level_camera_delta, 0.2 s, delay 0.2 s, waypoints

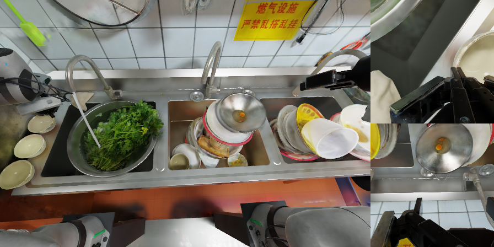R 384 303 302, -5 86 51, -100 -1 -7, 88. L -651 643 407, -21 98 -6, -76 -20 -61, 3. Camera 937, 3 87 50, 100 -3 0

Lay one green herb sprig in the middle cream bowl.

L507474500499500500515
